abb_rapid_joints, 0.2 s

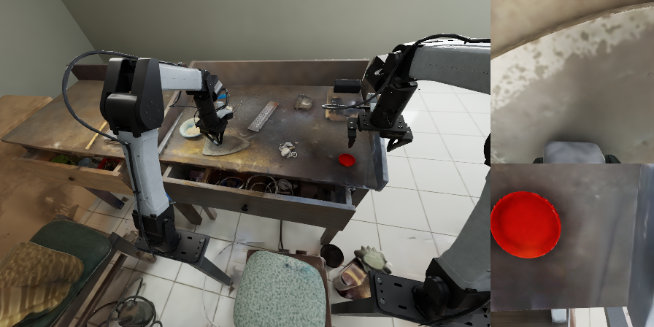R joints 16 113 94 -72 0 18, 356 -208 102, -1 -1 -100, -3 -100 1, 98. L joints -2 120 88 -60 1 13, 385 293 31, -2 -1 -100, -26 -96 2, 27. Camera -94 -3 559, 57 24 -79, 23 -96 -12
T_ROB_R: MoveAbsJ [16.0,112.9,94.0,-71.9,0.2,17.7], vmax, fine, tool0;
T_ROB_R: g_MoveTo 98.2;
T_ROB_L: MoveAbsJ [-2.1,119.7,88.0,-59.6,0.5,13.1], vmax, fine, tool0;
T_ROB_L: g_MoveTo 27.5;

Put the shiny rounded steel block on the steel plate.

T_ROB_R: MoveAbsJ [17.6,114.0,95.4,-72.3,-0.1,15.2], vmax, fine, tool0;
T_ROB_R: g_MoveTo 93.6;
T_ROB_L: MoveAbsJ [-2.2,119.2,87.8,-59.5,-0.1,12.6], vmax, fine, tool0;
T_ROB_L: g_MoveTo 41.0;
